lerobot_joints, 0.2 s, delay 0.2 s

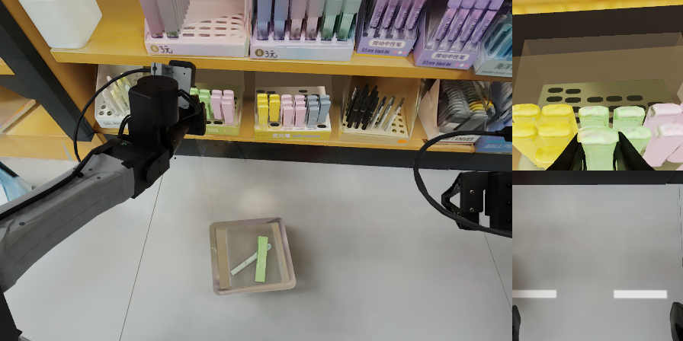R joints -13 76 97 -83 -7 -12, 275 -317 309, 49 2 -87, 2 -100 -1, 98. L joints -18 101 72 7 -14 -5, 521 150 223, 93 -4 -37, -5 -100 -2, 21. Camera 74 -18 678, 53 4 -85, 7 -100 0
{"right_j1.pos": -12.9, "right_j2.pos": 76.2, "right_j3.pos": 97.4, "right_j4.pos": -82.9, "right_j5.pos": -7.1, "right_j6.pos": -12.3, "right_grip.pos": 100, "left_j1.pos": -18.0, "left_j2.pos": 100.9, "left_j3.pos": 72.2, "left_j4.pos": 6.6, "left_j5.pos": -14.2, "left_j6.pos": -4.7, "left_grip.pos": 21}

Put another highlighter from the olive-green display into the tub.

{"right_j1.pos": -12.9, "right_j2.pos": 76.2, "right_j3.pos": 97.4, "right_j4.pos": -82.9, "right_j5.pos": -7.1, "right_j6.pos": -12.3, "right_grip.pos": 100, "left_j1.pos": -18.0, "left_j2.pos": 98.0, "left_j3.pos": 71.7, "left_j4.pos": 7.5, "left_j5.pos": -14.2, "left_j6.pos": -4.8, "left_grip.pos": 14}
